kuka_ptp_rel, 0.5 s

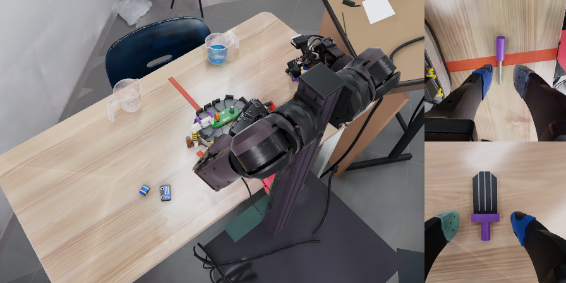R joints 23 34 -1 44 30 13 -36, 344 -363 37, 43 -5 -90, -13 -99 0, 54. L joints -34 -12 74 91 -29 -28 83, 167 -15 62, -2 -8 -100, -99 13 1, 22. Camera -261 462 1105, 43 -31 -85, -59 -81 0

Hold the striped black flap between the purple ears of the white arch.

R: PTP_REL {A1 6.20, A2 -1.40, A3 -2.72, A4 -11.95, A5 -2.66, A6 3.14, A7 6.68}
R: GRIP(53.0)
L: GRIP(22.1)
